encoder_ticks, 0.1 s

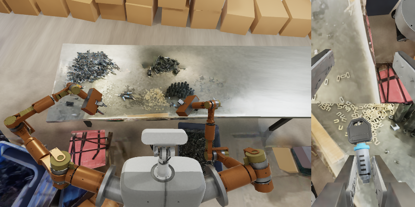R joints 153 -93 -75 -100 24 102 -38, 515 -141 95, 38 52 -76, 80 -59 -1, 12. L joints -2 26 -22 -96 -108 68 60, 478 370 110, -10 -51 -86, -98 19 0, 51. Camera -130 46 1284, 49 -3 -87, -1 -100 2
3791,985,1200,914,2318,3212,1618,12,2020,2349,1796,954,814,2823,2726,51

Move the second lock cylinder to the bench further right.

3793,982,1197,906,2308,3212,1627,4,2020,2349,1796,954,814,2823,2726,50
